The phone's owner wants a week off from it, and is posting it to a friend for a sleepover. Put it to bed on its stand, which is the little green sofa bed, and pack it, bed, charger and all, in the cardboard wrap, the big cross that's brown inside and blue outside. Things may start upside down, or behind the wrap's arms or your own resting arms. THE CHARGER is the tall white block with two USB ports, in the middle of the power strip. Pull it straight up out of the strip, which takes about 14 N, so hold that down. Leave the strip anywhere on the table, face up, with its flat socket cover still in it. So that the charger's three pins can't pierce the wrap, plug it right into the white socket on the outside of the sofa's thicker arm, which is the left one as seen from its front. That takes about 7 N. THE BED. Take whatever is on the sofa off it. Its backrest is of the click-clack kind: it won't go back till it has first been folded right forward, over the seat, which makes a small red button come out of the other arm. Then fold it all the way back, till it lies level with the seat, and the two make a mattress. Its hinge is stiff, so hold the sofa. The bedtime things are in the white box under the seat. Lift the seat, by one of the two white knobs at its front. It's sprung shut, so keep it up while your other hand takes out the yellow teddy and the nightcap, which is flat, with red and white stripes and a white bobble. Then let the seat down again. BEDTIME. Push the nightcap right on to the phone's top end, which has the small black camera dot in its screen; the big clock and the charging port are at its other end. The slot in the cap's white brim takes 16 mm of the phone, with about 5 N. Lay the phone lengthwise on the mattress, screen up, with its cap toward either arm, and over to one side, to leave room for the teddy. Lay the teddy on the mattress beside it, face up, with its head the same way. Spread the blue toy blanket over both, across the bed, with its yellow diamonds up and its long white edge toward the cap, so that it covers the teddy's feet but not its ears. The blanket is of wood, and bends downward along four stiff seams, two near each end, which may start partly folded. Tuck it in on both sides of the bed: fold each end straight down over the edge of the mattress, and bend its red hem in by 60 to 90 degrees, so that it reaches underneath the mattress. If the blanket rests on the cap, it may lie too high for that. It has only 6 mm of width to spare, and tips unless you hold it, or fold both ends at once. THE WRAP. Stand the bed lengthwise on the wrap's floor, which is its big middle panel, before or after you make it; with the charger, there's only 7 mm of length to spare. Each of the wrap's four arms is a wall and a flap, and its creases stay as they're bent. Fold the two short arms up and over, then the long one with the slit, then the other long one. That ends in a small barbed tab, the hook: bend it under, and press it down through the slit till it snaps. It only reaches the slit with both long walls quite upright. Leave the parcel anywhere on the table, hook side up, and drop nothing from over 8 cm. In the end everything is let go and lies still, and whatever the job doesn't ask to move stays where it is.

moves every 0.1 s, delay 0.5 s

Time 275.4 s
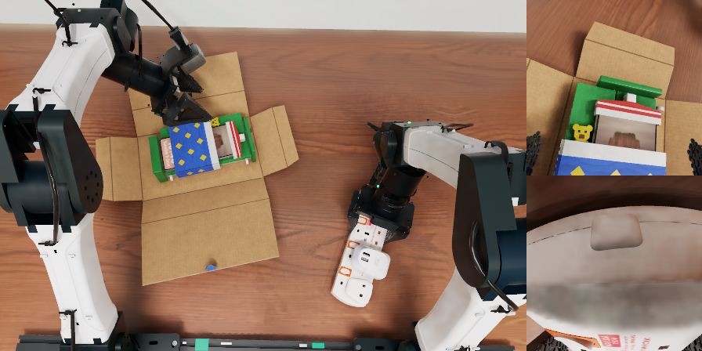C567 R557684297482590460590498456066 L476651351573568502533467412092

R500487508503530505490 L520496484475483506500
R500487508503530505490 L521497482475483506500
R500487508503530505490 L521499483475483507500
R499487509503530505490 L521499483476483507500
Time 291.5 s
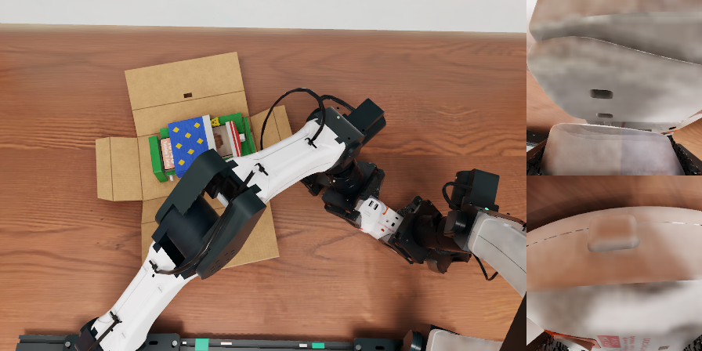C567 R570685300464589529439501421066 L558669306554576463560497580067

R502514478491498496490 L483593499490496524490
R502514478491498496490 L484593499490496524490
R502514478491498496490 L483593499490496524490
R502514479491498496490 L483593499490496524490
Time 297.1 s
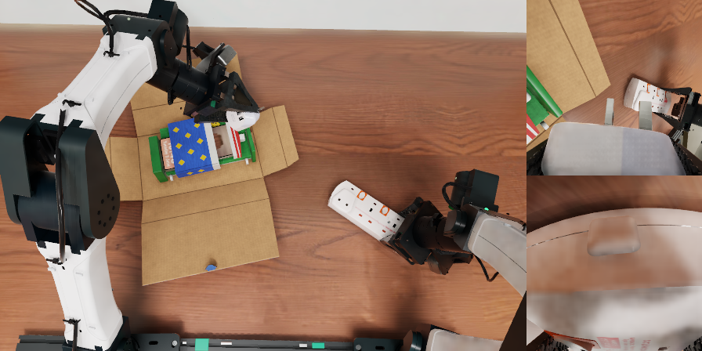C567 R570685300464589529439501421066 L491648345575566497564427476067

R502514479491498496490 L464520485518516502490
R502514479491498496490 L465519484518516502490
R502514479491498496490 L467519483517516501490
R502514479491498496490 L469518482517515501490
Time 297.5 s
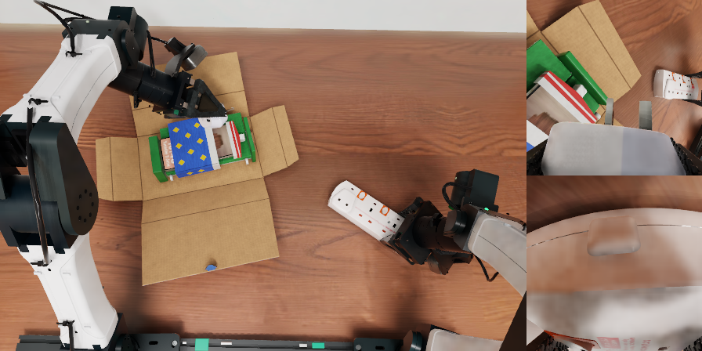C567 R570685300464589529439501421066 L477649345575566503560435453067

R502514478491498496490 L471518482516515502490
R502514478491498496490 L473517480515515502490
R502514479491498496490 L475517481515514502490
R502514479491498496490 L476517480515513502490
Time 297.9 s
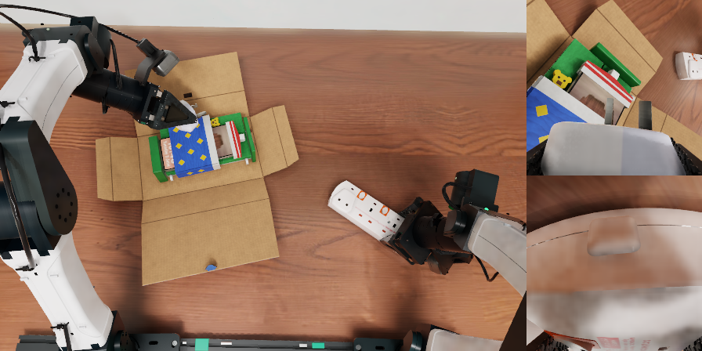C567 R570685300464589529439501421066 L464650344575565509553448434067

R502514479491498496490 L478517480514513502490
R502514479491498496490 L480516479513512502490
R502514478491498496490 L482516480512512501490
R502514478491498496490 L484516479510511501490
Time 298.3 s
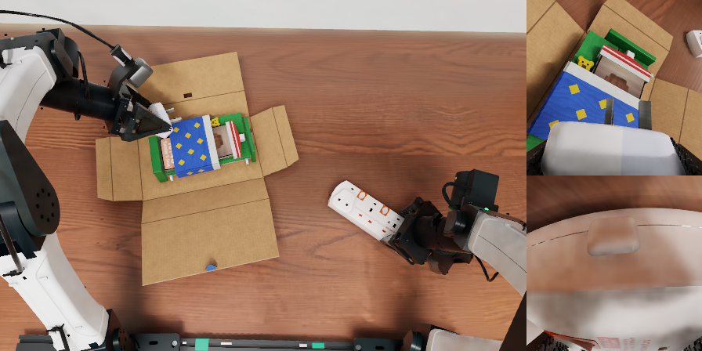C567 R570685300464589529439501421066 L453651342575564514546463420067

R502514479491498496490 L486516480510511501490
R502514479491499496490 L489516480509510501490
R502514479491498496490 L491515481508509501490
R502514479491498496490 L492514481506508501490
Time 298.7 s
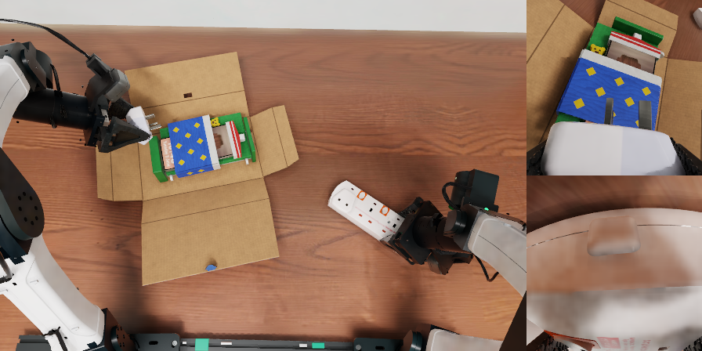C567 R570685300464589529439501421066 L444651339575563519540479411067

R502514479491498496490 L494514482505508500490
R502514478491498496490 L495515483503507500490
R502514478491498496490 L497515483502506500490
R502514479491498496490 L499515484500505499490
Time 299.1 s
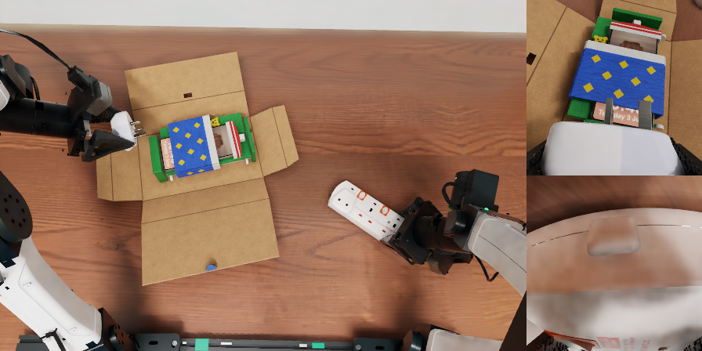C567 R570685300464589529439501421066 L438652336576561523534493406067

R502513479491498496490 L501515485499505499490
R502514479491498496490 L503515486498504499490
R502514479491498496490 L504515487496503498490
R502514478491498496490 L505515487495502498490
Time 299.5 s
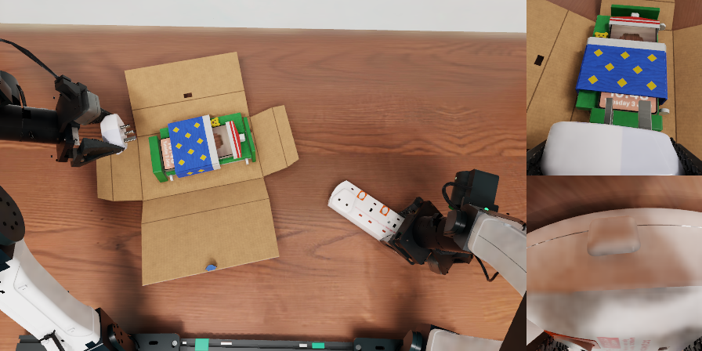C567 R570685300464589529439501421066 L434652335575561525530503405067

R502514478491498496490 L505515488495502498490
R502514479491498496490 L505515488494502498490
R502514479491498496490 L505515488494502498490
R502514479491498496490 L505515488494502498490
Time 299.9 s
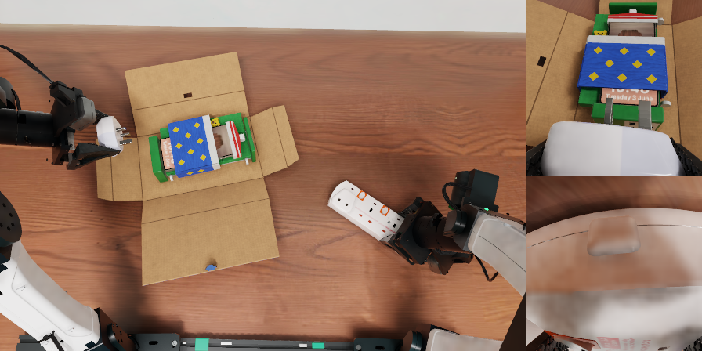C567 R570685300464589529439501421066 L433652334575560526527507404067

R502514479491498496490 L505515489494502498490
R502514478491498496490 L505515489494502498490
R502514478491498496490 L505515489494501498490
R502514479491498496490 L505515489494501498490
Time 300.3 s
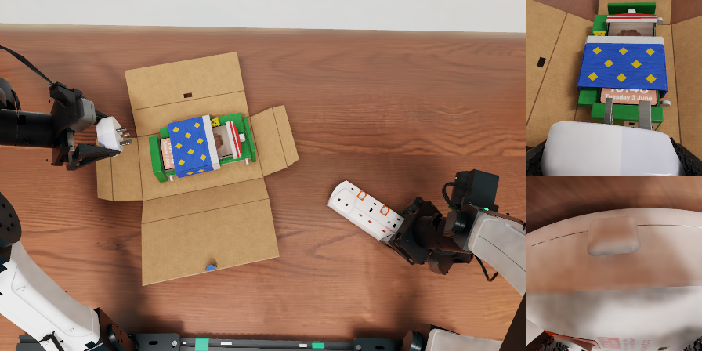C567 R570685300464589529439501421066 L433652334576560526527508404067

R502514479491498496490 L505515488494501498490
R502514479491498496490 L505515488493501498490
R502514479491498496490 L505515489493501498490
R502514478491499496490 L504515489494501498490
R502514478491498496490 L504515489494501498490
R502514479491498496490 L504515489494501498490
R502513480491498496490 L504515489494501498490
R502514479491498496490 L504515489494501498490
R502514478491498496490 L503513491495502498490
R502514478491498496490 L502510494496502499490
R502514479491498496490 L501509496497501500490
R502514479491498496490 L501509497497501500490
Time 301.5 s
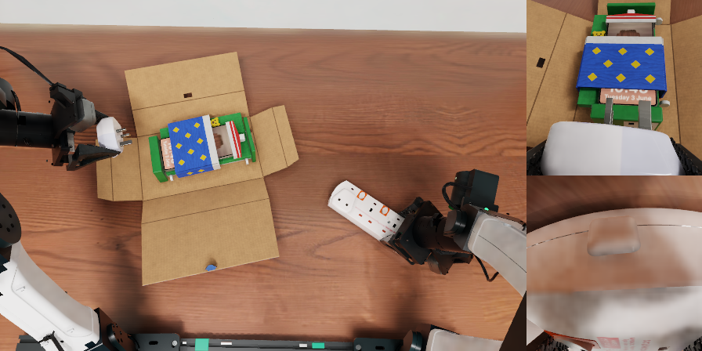C567 R570685300464589529439501421066 L434652333576560526527507404067

R502514479491498496490 L501509497496501499490
R502514478491498496490 L500509498497501500490
R502514478491498496490 L500509498497501500490
R502514479491498496490 L500509498497500500490
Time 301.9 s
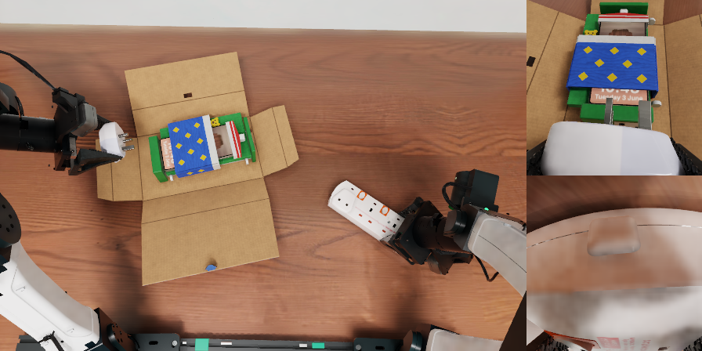C567 R570685300464589529439501421066 L434653331577559524526505404067

R502514479491498496490 L500509498497500500490
R504505491496498496490 L500509498497500500490
R506496503501498496490 L500508498497500500490
R506492507503499496490 L500508498496500500490
R506488512506499497490 L500508498496500500490
R506487514506499497490 L501523496495501500490
R505485515507499497490 L502538493493501500490
R502494505502499498526 L503545492492501500490
R500503495498499499526 L504547492491500499490
R506489498501499498522 L504542493492501500490
R511474502504499497500 L504537493492501500490
R516459511510498495500 L505534493493501500490
R513453521515489493511 L505533493493501500490
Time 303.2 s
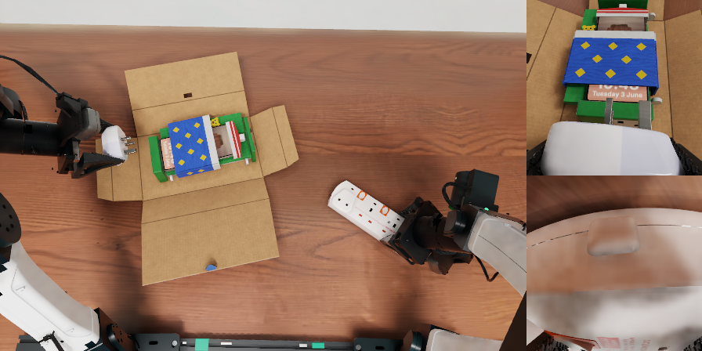C567 R570685300464589529439501421070 L435658331577560524526505404067

R506453523517481492511 L506533493492501500490
R497464523516475493506 L505531494493501500490
R491472524516472494500 L504529495494500500490
R487476525516470494500 L503526497495500500490
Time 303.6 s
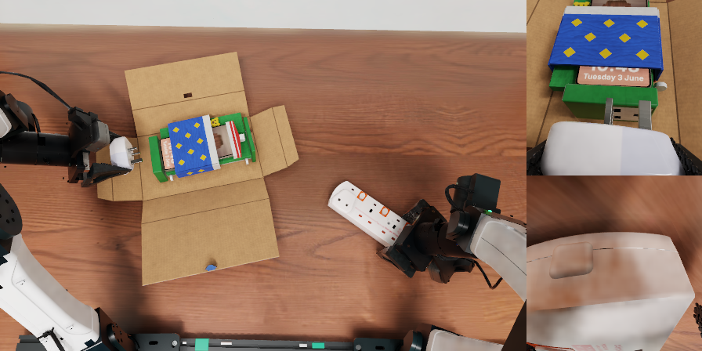C567 R570682295463590525436495423091 L435667330576560524526505404067

R485477523515470495500 L503523498496500500490
R485478523515470495500 L504520497495500499490
R485477524516470495500 L505518495494501499490
R485477524517470495500 L505517495493501498490
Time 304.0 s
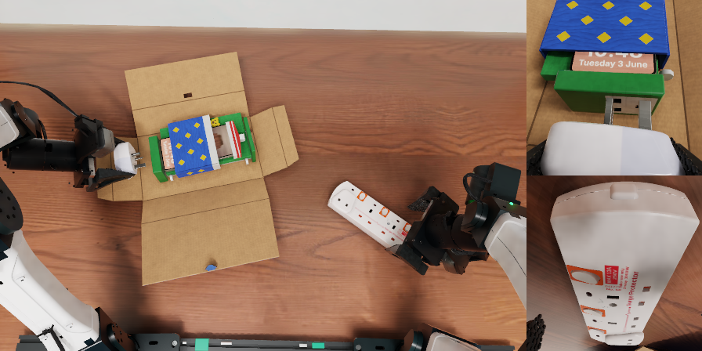C567 R570674299463589527450505414102 L434672330576560525527506404067

R485477524517470495500 L505516495494501499490
R484477524517470496500 L505515496495501499490
R484477524517470496500 L505514496495501499490
R483478523518471496500 L505514496495501499490
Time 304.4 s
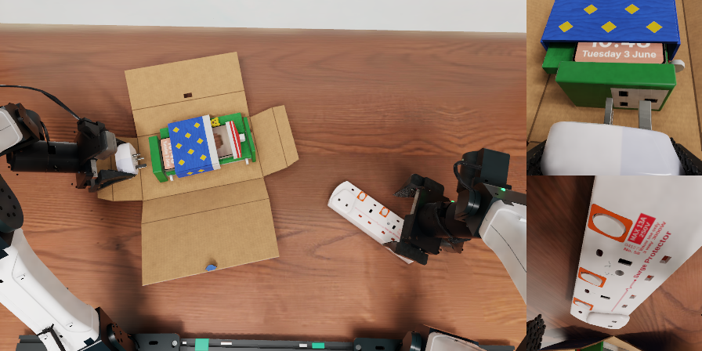C567 R565672302459588524474514404102 L434674331575561526527508404067

R483478523518471496500 L505514496495501499490
R483478523518470496500 L505514496495501499490
R483478524518470497500 L505514496494501499490
R483479523519470497500 L505514496494501499490
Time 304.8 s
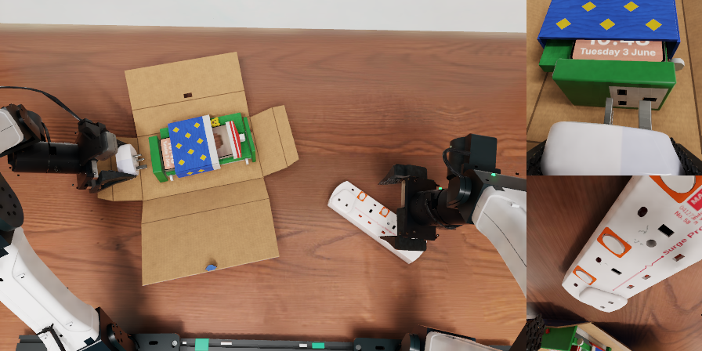C567 R560669307455587521500524403102 L434674331575561526527507404067

R482479523519470497500 L504512497495501499490
R482479523519470498500 L503509498497501500490
R482479523519470498500 L503509498497501500490
R482479522519471498500 L503509498497501500490
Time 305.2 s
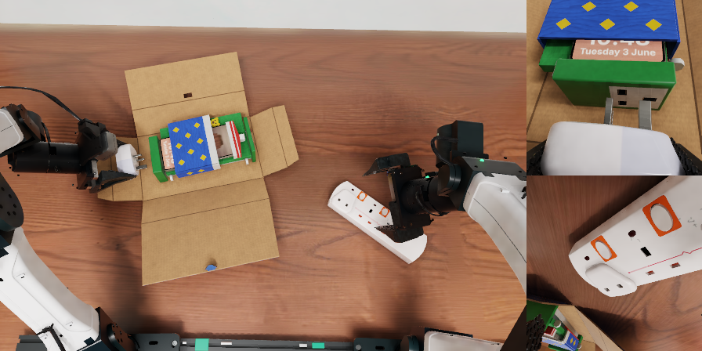C567 R555667311453586518525533409102 L434675331575561525527506404067

R481479522520470498500 L503509498497501500490
R481479522520470499500 L503509498497501500490
R481480522520470499500 L503509498496501500490
R480480522520471500500 L503507498497501500490
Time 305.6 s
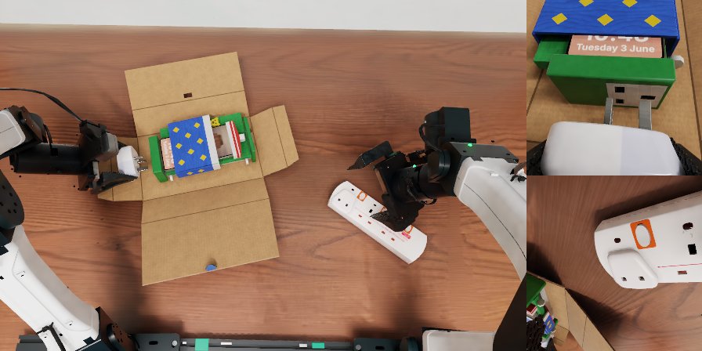C567 R550665315450585515548542423102 L434676331576560525527505404067

R480480522520471500500 L502505499
R480480521520471500500 L501503500
R480480521521470500500 L501503500
R480480521521470501500 L501503499
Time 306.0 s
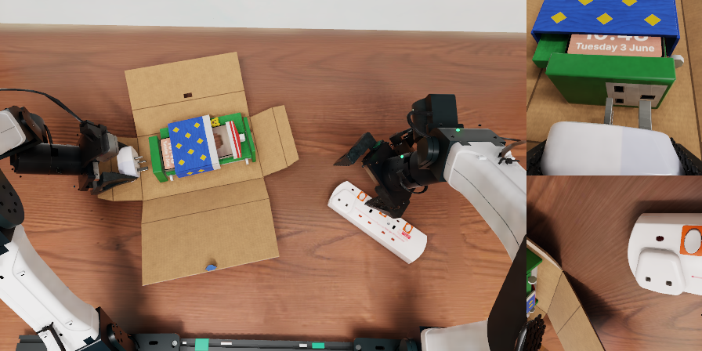C567 R545664319448584512566549443102 L434677330576560524527504404067

R480480521521470501500 L501503499
R480481521521471501500 L501503499
R479481521522471502500 L501503499
R479481520522471502500 L501503499
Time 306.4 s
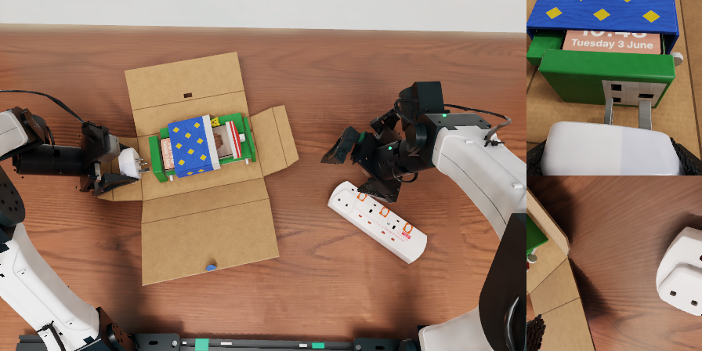C567 R540663323446583509577554467102 L435677330576560523527503404067

R479482520521471502500 L502503500
R478482520521471503500 L501502500
R478482520522471503500
R478482519522471504500
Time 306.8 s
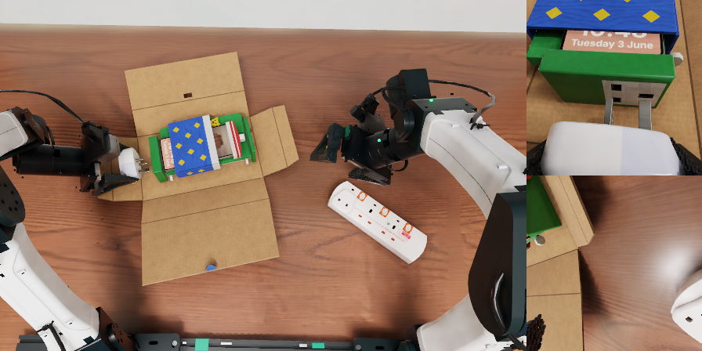C567 R535662327444583506582556494102 L435677330576560523527503404067

R478482519522471504500
R478482519522471504500
R478483519522471504500
R478483519523471505500
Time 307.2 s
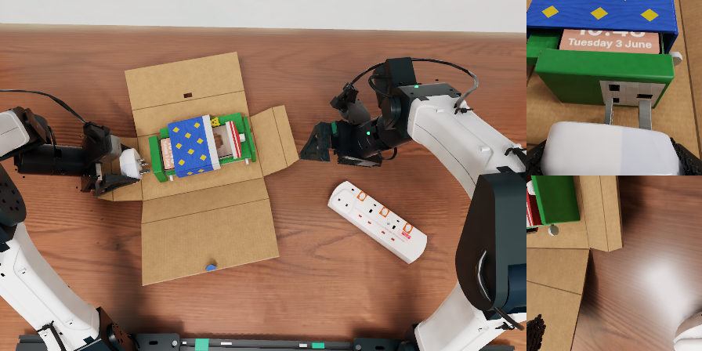C567 R530662330442582503580556521102 L435677330576561523526503404067

R478483519523471505500
R478484518522472506500
R477484519523472506500
R477485518523472506500
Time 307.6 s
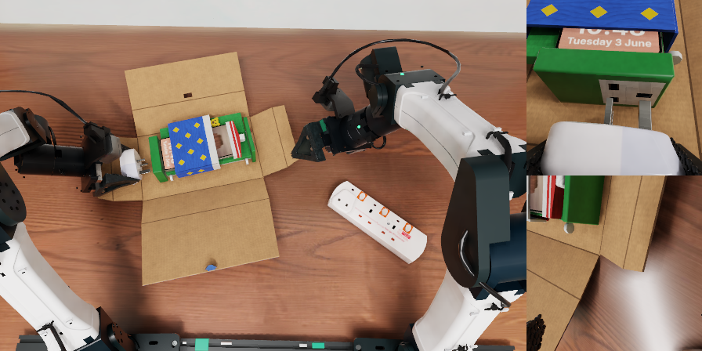C567 R525662334441581500571552548102 L435678330576561522526503404067

R477485518522472506500
R477485517522472507500
R477486518523472507500
R477486517523472508500
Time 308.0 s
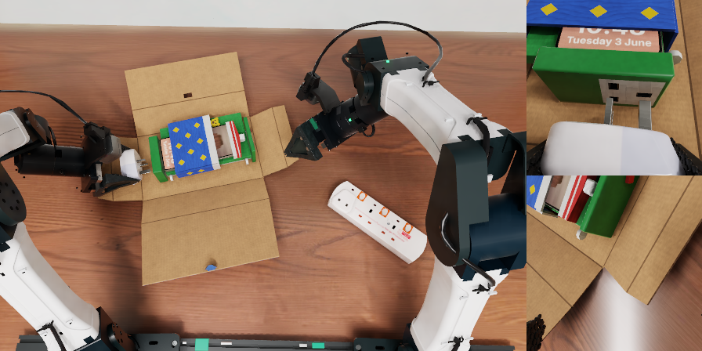C567 R521662338439579497555545570102 L435678330576561522526502404067

R477486517523472508500
R477487516523472509500
R477488516523472509500
R477488516523472509500
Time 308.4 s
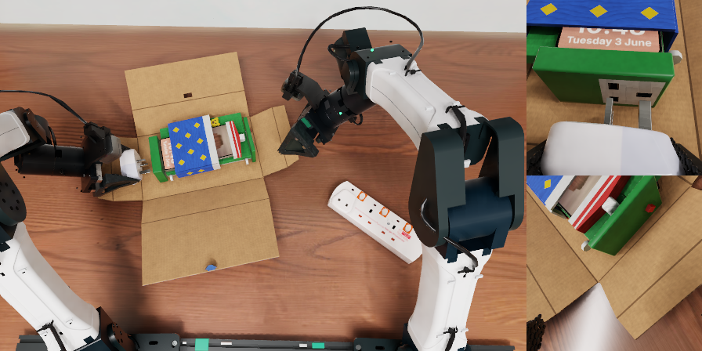C567 R516663342438578494535535587102 L435678330576561522526502404067

R477488516523473509500
R477494514521474509500
R478499512519476508500
R482500509516481507500
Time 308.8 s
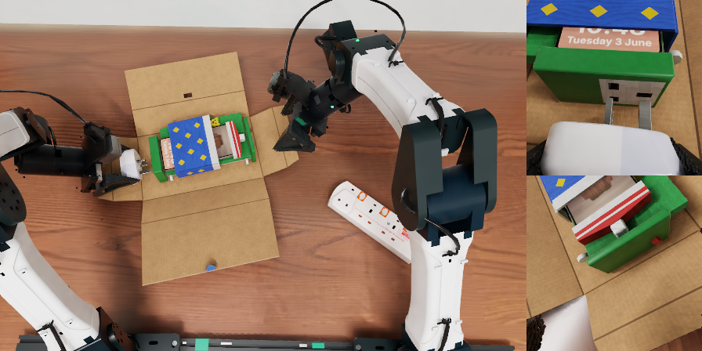C567 R511664346437577490512522597102 L435678330576561522526502404067

R486500505512487506500
R489496503508491505500
R490496503506494505500
R490498503505495504500
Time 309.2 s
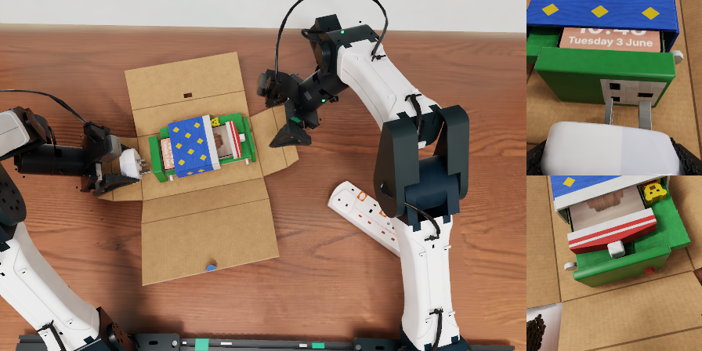C567 R506666350436576487489508599102 L435678330576561522526503404067

R490498502505495504500
R491499501504496504500
R492501501504496504500
R493502499503496503500
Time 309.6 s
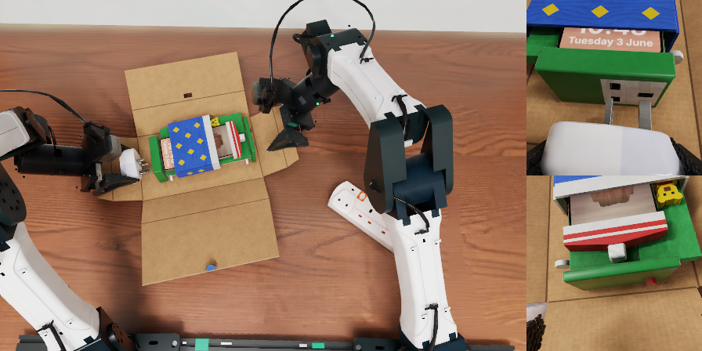C567 R504670349436576484481505598102 L435678330576561522526503404067

R493501498502496503500
R493499499502496503500
R493498499503496503500
R494496500503497503500
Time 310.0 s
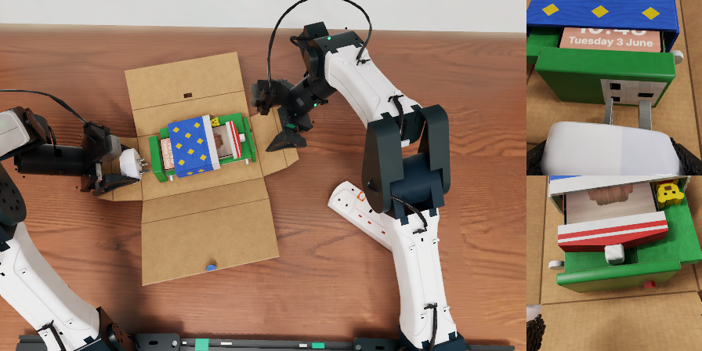C567 R503671350436576485481503598102 L435678330576561522526503404067

R494495500503497503500
R494494500503496503500
R494494500503496504500
R494493501504496504500
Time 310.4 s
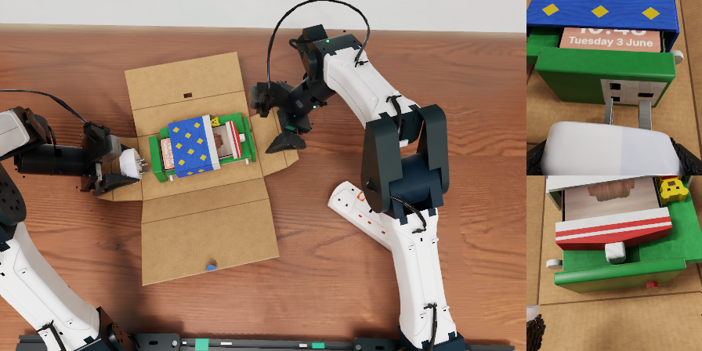C567 R503673349436576485480504598102 L435678330576561522526503404067

R494493501503497504500
R494494500503497503500
R494493500503497503500
R494494500503496504500
R494493501503496504500
R494493501503496503500
R493493502504497504500
R493492502504497504500
R494491501504497504500
R494491500504496504500
R494491500503496504500
